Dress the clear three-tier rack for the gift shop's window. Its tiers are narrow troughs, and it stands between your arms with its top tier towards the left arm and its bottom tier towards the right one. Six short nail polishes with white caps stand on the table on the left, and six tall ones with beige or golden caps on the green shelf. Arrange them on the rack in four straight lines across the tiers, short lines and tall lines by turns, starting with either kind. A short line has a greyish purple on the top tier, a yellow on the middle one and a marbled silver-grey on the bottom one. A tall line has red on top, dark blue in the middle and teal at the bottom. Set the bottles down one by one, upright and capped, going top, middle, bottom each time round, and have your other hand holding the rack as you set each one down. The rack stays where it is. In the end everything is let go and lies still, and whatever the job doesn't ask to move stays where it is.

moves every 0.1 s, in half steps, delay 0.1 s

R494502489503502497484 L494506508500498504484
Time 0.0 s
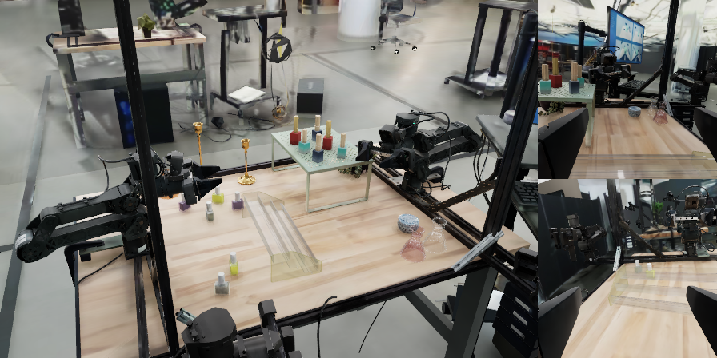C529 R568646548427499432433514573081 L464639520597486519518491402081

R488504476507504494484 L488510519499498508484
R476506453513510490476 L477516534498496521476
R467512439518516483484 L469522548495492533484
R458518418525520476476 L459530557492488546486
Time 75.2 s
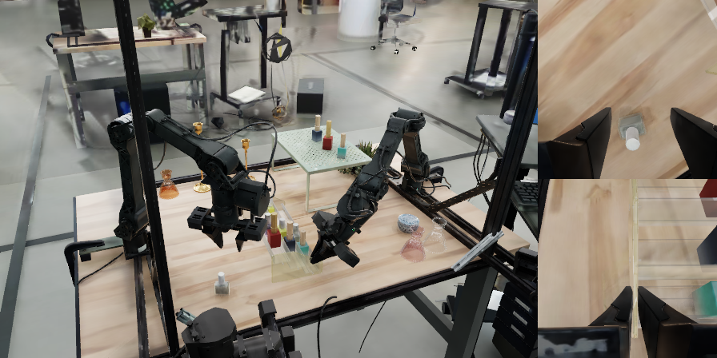C529 R524685483433571479470500595004 L472671476503599513596500471045

L476512443499484502500
L484508459500490500500
L494504482
L498502495
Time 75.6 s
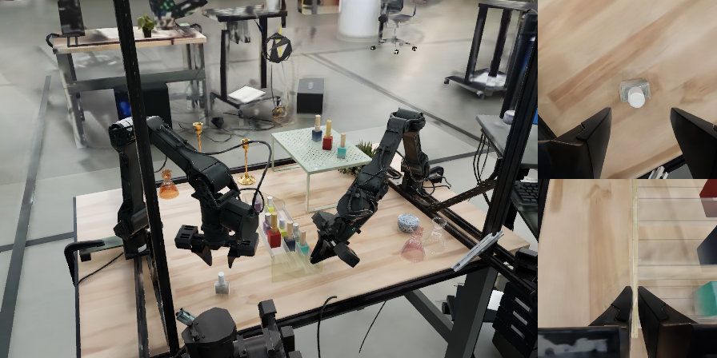C529 R524685483433571479470500595004 L467673466502599513598500482045

hold
hold
hold
L501516503
L502530505500502500500
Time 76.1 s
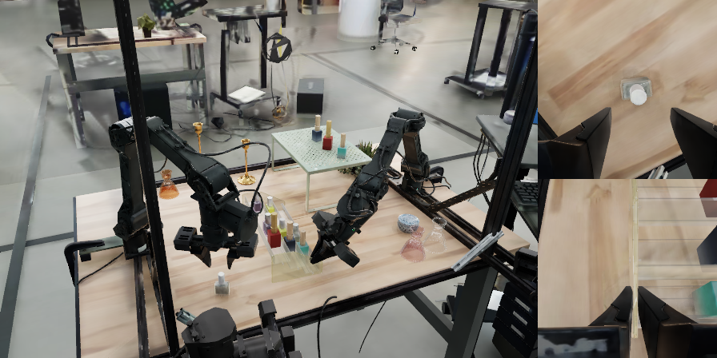C529 R524685483433571479470500595004 L467674465502599513598500483045

L501548507500504500486
L501556507500502500486
L500546506502500501491
L501532503
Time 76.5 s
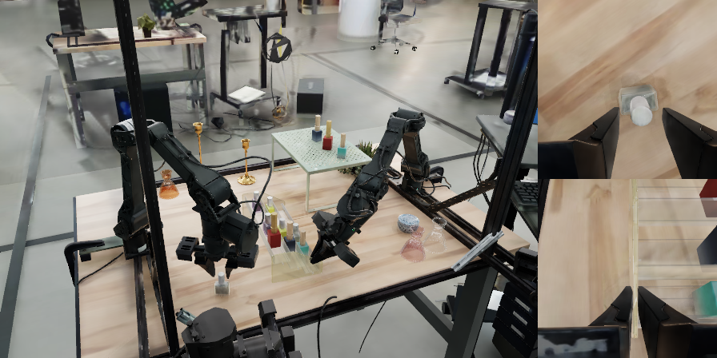C529 R524685483433571479470500595004 L467683467502599513598500481032

L502514501500500500468
L499506502500500500468
L500500500500500500481
L500500500500500500486
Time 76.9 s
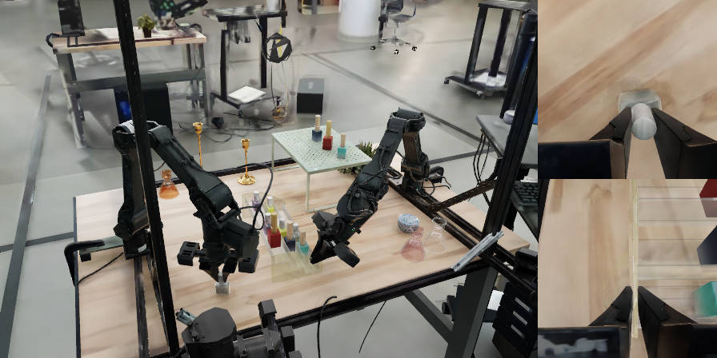C529 R524685483433571479470500595004 L467686467502599514598500481015

L500500500500500500486
L500500500500500500486
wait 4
L500486500
L500472500
L507452516500506500490
L513442531500510500490
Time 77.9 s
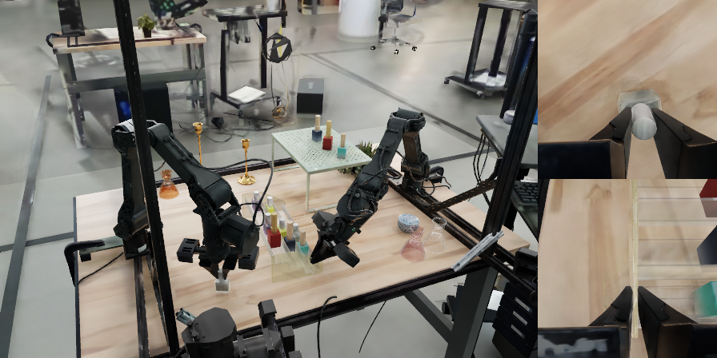C529 R524685483433571479470500595004 L468682467502599513598500481015

L528426557500520500490
L540420577500528500490
L548420589503538499490
L551424592503542499490
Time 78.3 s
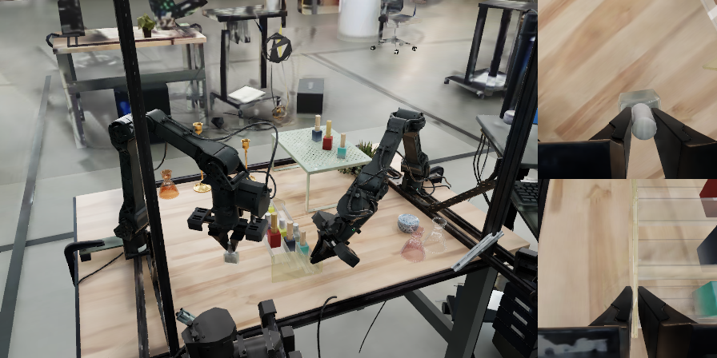C529 R524685483433571479470500595004 L474668479504599512594501466015

L556432595501546498490
L559438593501550498490
L561452594503554499490
L565460594503554499490
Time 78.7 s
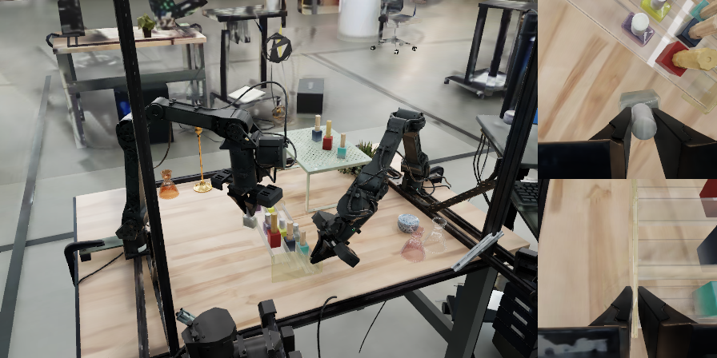C529 R524685483433571479470500595004 L486655498508599510578500438015

L566474596502552501490
L568480597502552501490
L563496599503550499490
L559510598501546498490
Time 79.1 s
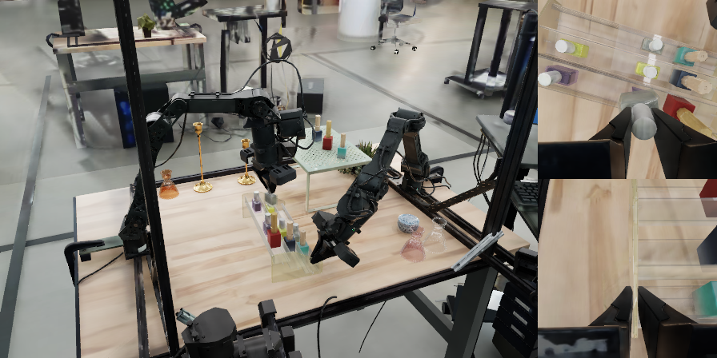C529 R524685483433571479470500595004 L500650517512599507551500414015

L541532595500540500490
L530548590500536500490
L512560581502528501490
L505562571503522499490
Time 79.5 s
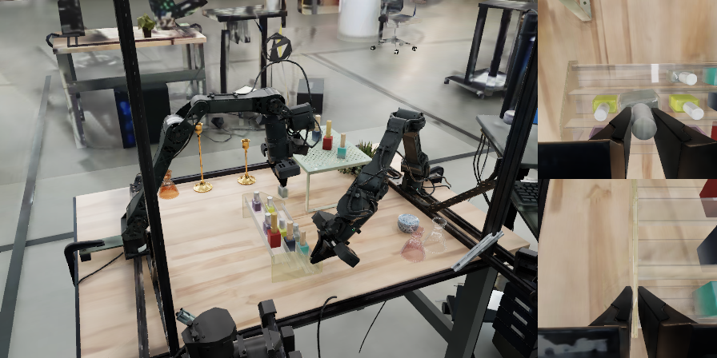C529 R524685483433571479470500595004 L507658536513599503526499403015

L499548549500514500490
L499534534500510500490
L500514515
L500506504
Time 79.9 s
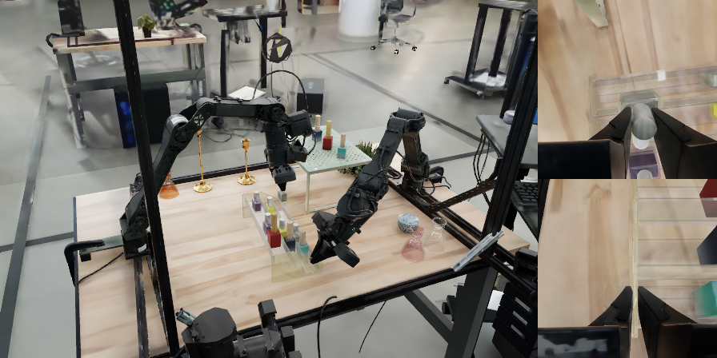C529 R524685483433571479470500595004 L507666545513599501517499401015

hold
hold
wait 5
L500510500
L500524500
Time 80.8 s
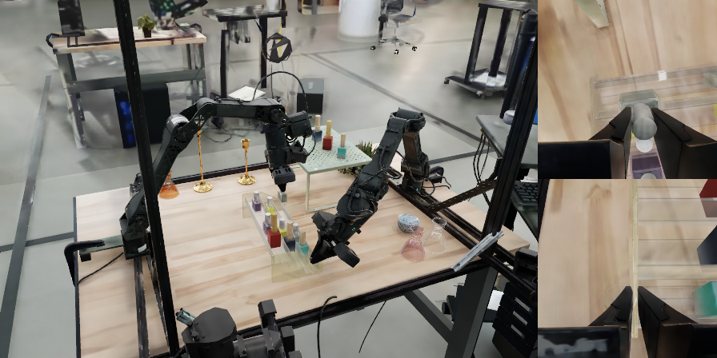C529 R524685483433571479470500595004 L507667545513599501516499401015

L500538500
L500544500
L500546500
L500548500
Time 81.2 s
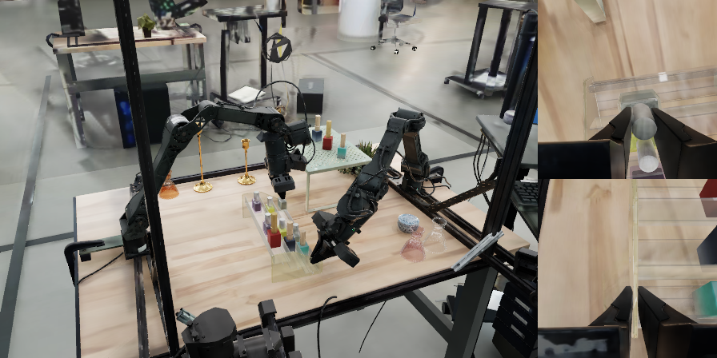C529 R524685483433571479470500595004 L507674545514599501516499401015

L502542501
L500538500
L500526500
L502518501
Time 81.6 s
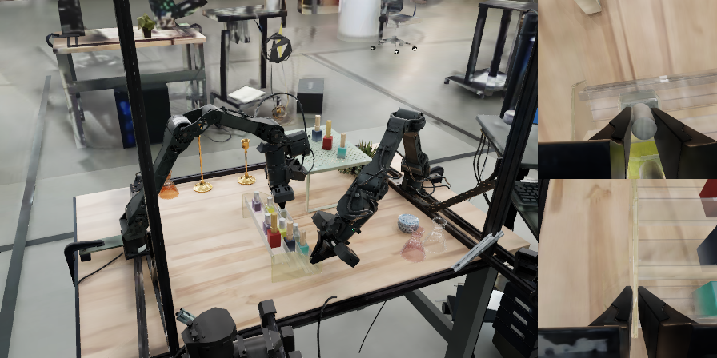C529 R524685483433571479470500595004 L507682545514599501516499401015

L500508500
hold
hold
hold
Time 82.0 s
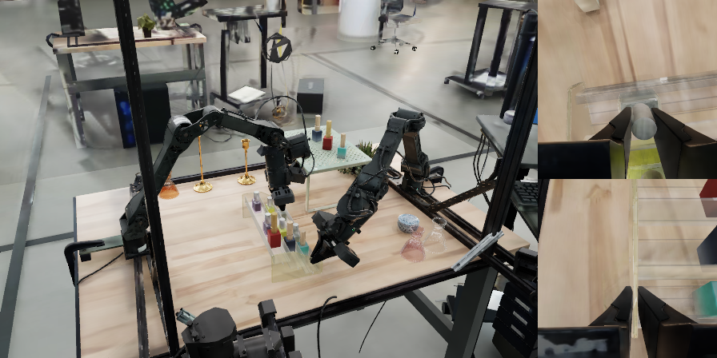C529 R524685483433571479470500595004 L507684545514599502516499401015

L500502500500500500517
L500502500500500500517
L500502500500500500515
hold
L500484500
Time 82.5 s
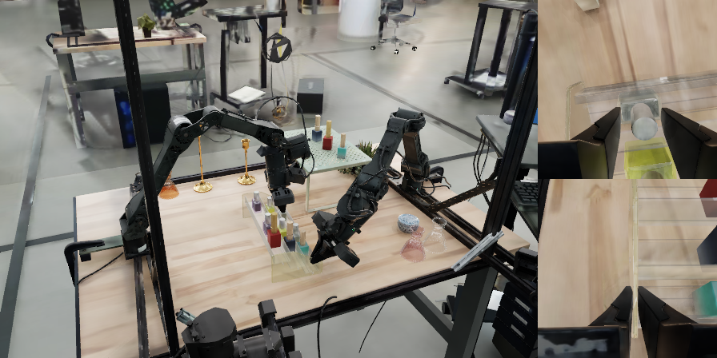C529 R524685483433571479470500595004 L507684545514599501516499401031

L498470499
L493446501500498496500
L485428505501496492500
R500498500500500500523 L468428515503494482500
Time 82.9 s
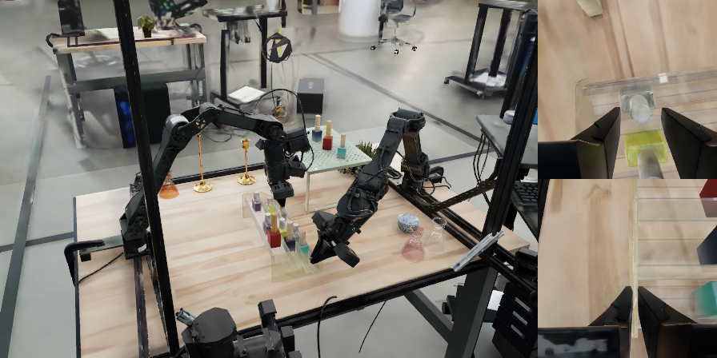C529 R524685483433571479470500595004 L506677545515599502516499401031

R500502500500500500523 L454436522505492476500
R500498500500500500517 L432458528508490471500
L419468529509488467500
R507490503 L410490519508488469500
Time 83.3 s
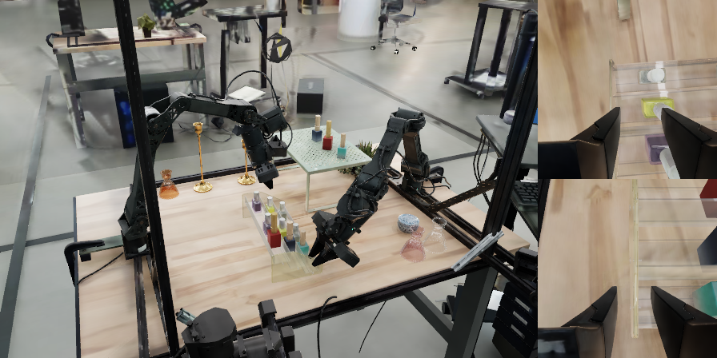C529 R524684483433571479470500595025 L495665550532595507523499403031

R516480504 L410502508507490473500
R523472507 L432510498505494483500
R525470508 L452510495502498490500
R521472522500502500516 L478504495
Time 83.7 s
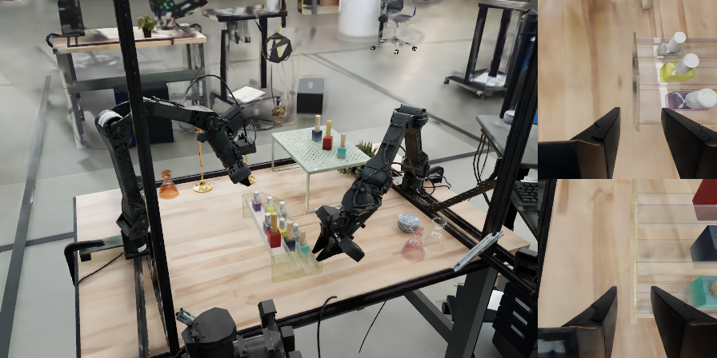C529 R527680484433571479469500595025 L480665552546588513529499404031

R515476537500504500516 L492502499
R516472567500510500514
R523464587500514500506
R525456608501522498500
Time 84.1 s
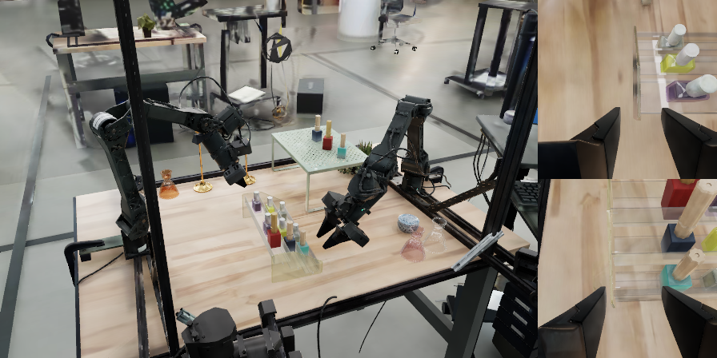C529 R531674493432571481473500596043 L478665551547587513529499404031

R527452617501526498500
R525446623501532498500
R523446622501534498500
R521442621501536498500
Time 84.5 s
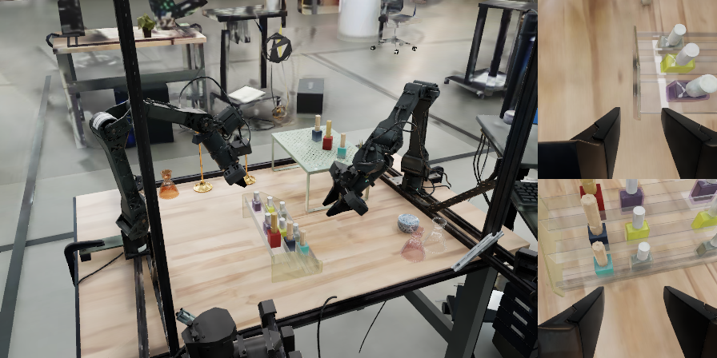C529 R535663516430572495492500600045 L478665551547587513529499404031

R520442621498538499500
R518440620498540499500
R518440620500540500500
R518440620501538498500
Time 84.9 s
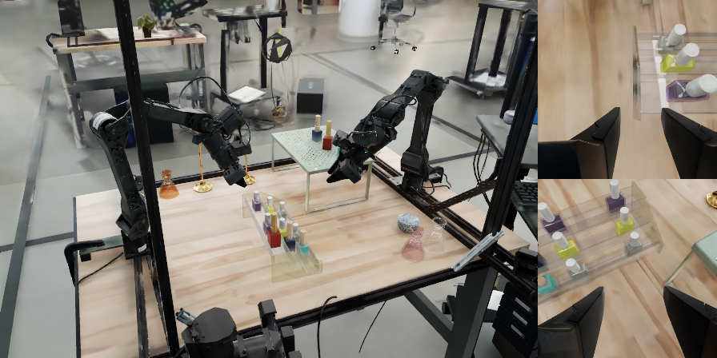C529 R539650540431572513519500598045 L478665551547587513529499404031

R520440619500538500500
R523444622500536500500
R527450624500536500500
R529454624501532498500
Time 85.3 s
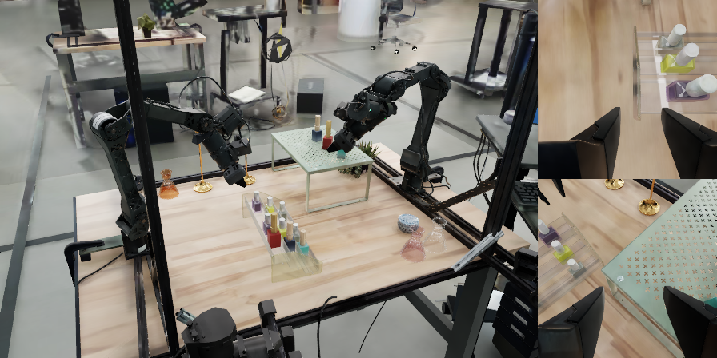C529 R543638564437572530544500590045 L478665551547587513529499404031

R531456625500528500500
R529462609502520501500
R527470593502514501500
R516480565500508500500
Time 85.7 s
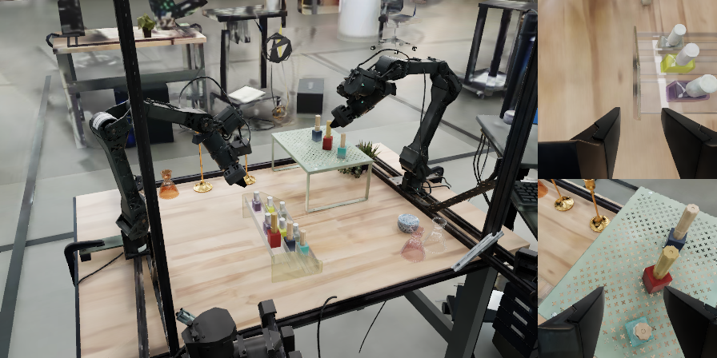C529 R549630587443571541559500581045 L478665551547587513529499404031

R512488544500506500500
R505494519
R502496505
hold
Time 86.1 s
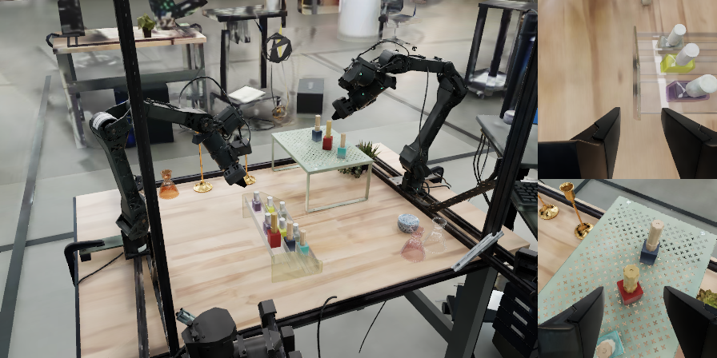C529 R551627595445571543562500579045 L478665551547587513529499404031

hold
hold
hold
R492516508 L507516503500500500492
R484530513500504500500 L517530507500500500492
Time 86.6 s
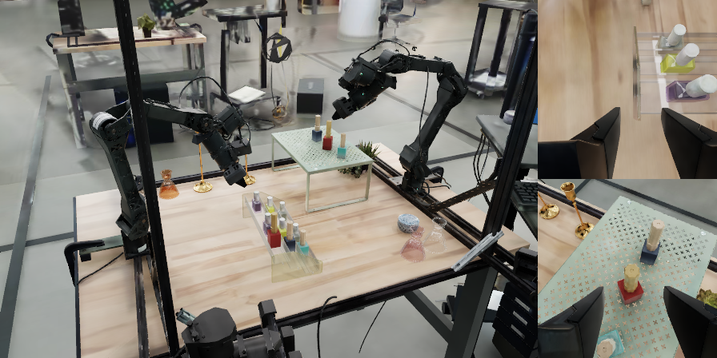C529 R551628595445571543562500579045 L478665551548587513529499404030

R473546519500506500487 L525546508500500500495
R467556523500506500487 L529552510
R472546521500504500491 L523546507
R483530515 L517532507
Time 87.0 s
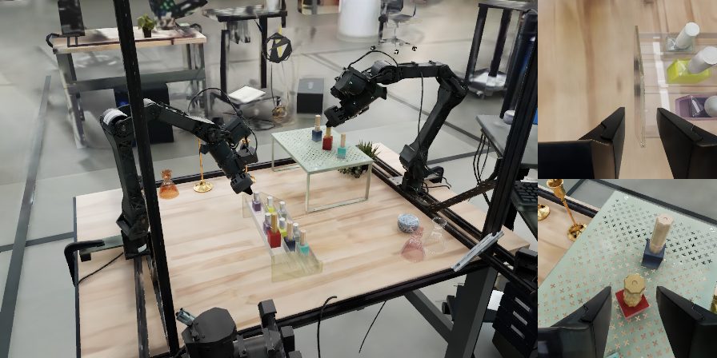C529 R546636599446571545565500576033 L483674553548587513529499404024

R493514506500500500467 L507516503500500500476
R497506501500500500468 L502506501502500501476
R500502500500498500481 L498502499499500502487
R500500500501500498484
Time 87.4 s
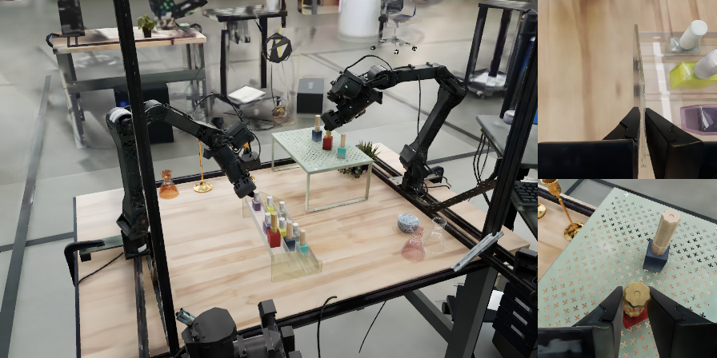C529 R544639600446571545565500576017 L484677553548587513529499404004

R500502500501500498484
R500500500500500500484
hold
hold
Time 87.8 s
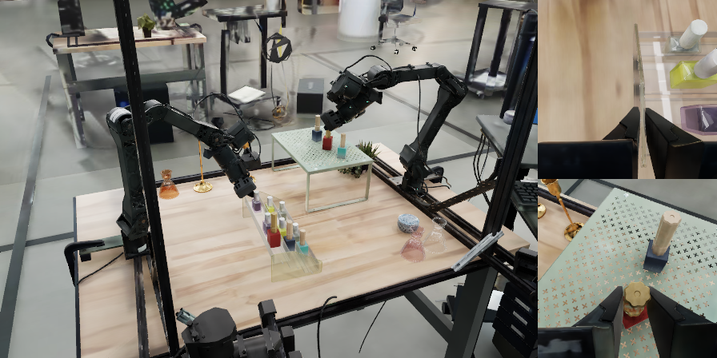C529 R544639600446571545565500576017 L484677553548587513528499404004

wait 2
R501486498
R501470498
R493462486500498500490
R483460473500496500490
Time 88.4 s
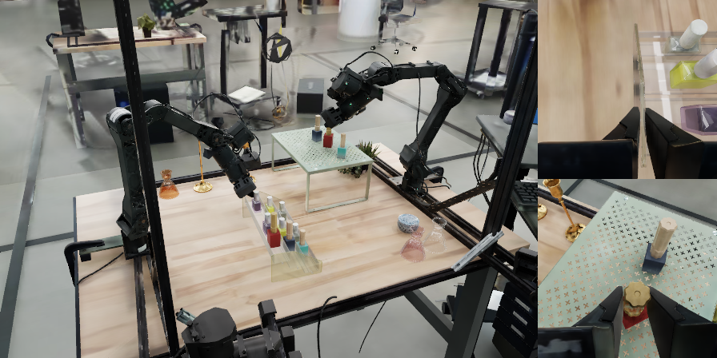C529 R544636599447571545564499577017 L484677553548587513528499404004

R465468444499490502490
R453478420497486501490
R439492395497478501490
R431498383500472500490
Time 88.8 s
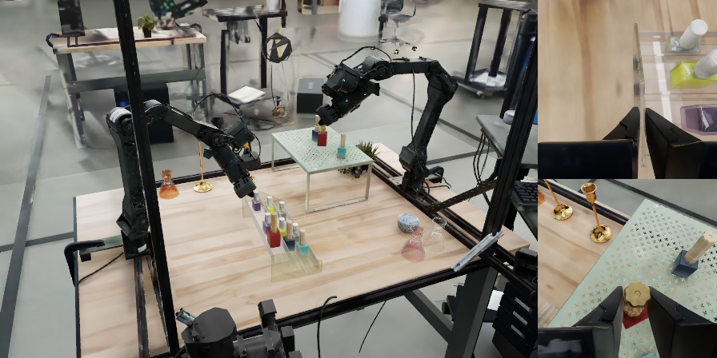C529 R537631587443572540558500582017 L484677553548587513528499404004

R427508379502468501490
R427512379499466502490
R430528380499466502490
R430534380501466503490
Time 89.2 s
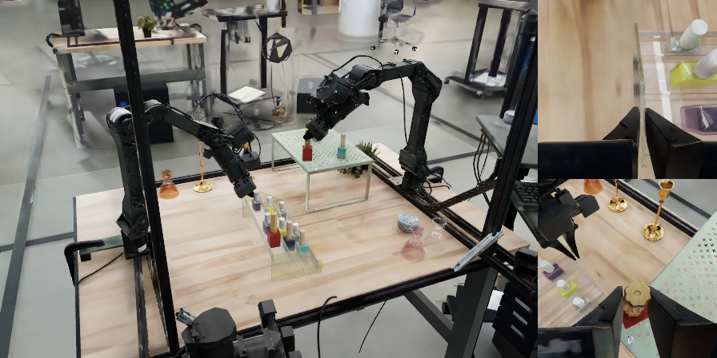C529 R522634563436572527539500592017 L484677553548587513528499404004

R433546384501468503490
R436554387499470502490
R443552401499478502490
R451548413502484501490
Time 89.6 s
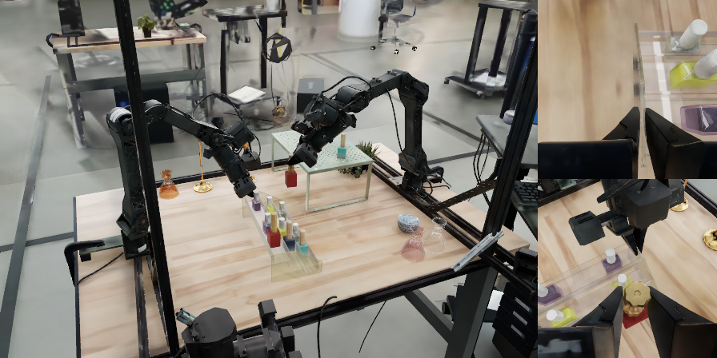C529 R509644540431571512518500598017 L484677553548587513528499404004

R467534439502490501490
R477522460499494502490
R488508482
R493500495
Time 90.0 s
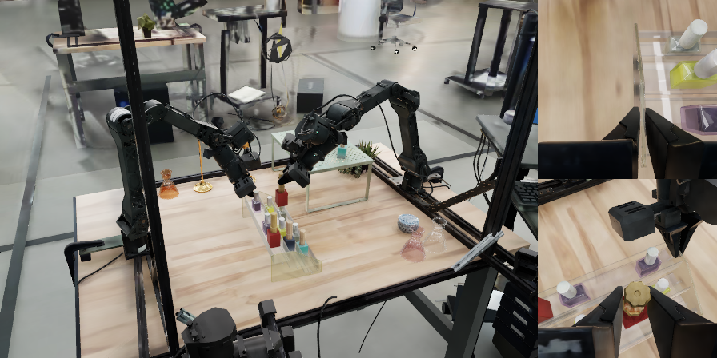C529 R503651529430571508511500599017 L484677553548587513528499404004

hold
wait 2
R487498495
R473496491
R461498488
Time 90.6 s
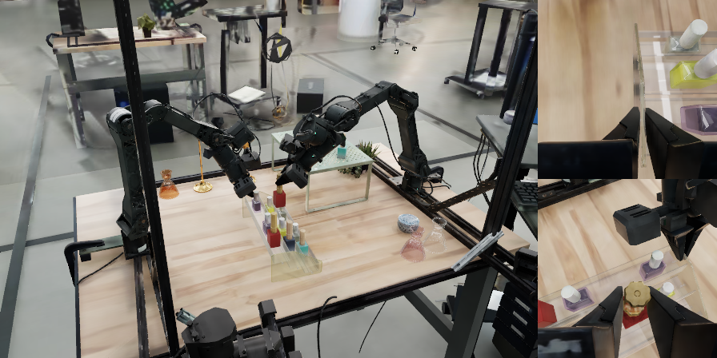C529 R501651528430571508511500599017 L484677553548587513528499404004

R455500488
R454504485
R458506487
R470522490
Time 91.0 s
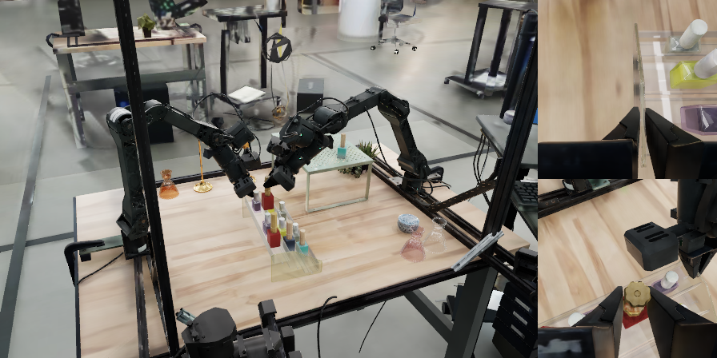C529 R493652526430571508511500599017 L484677553548587513528499404004

R481534494
R493542497
R496542498
R501532498
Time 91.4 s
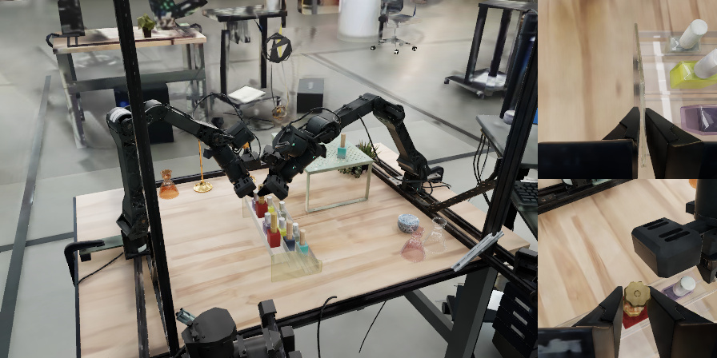C529 R490659525430571508511500599017 L484677553548587513528499404004

R500520500
R500508500
hold
hold
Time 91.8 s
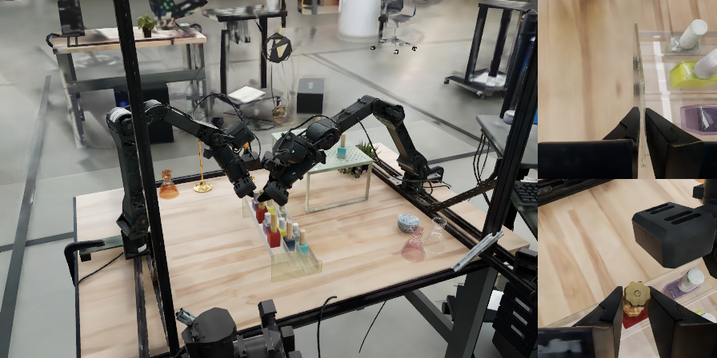C529 R490662525430571508511500599017 L484677553548587513528499404004

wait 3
R500500500500500500516
R500500500500500500516
R500500500500500500513
hold
